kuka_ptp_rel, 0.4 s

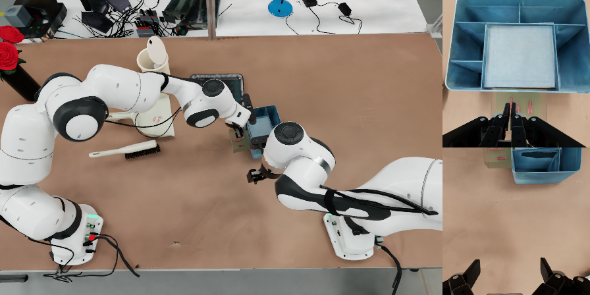R joints 39 -32 33 -161 24 131 42, 113 -196 186, 0 -1 -100, 19 -98 1, 88. L joints -37 43 -26 -100 21 154 8, 365 -120 79, 5 -30 -95, -98 -19 1, 6. Camera -192 -29 1141, 41 -1 -91, -2 -100 0

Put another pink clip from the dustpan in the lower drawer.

R: GRIP(88.7)
L: PTP_REL {A1 -1.69, A2 3.60, A3 2.22, A4 1.03, A5 1.02, A6 2.88, A7 -0.45}
L: GRIP(0.2)
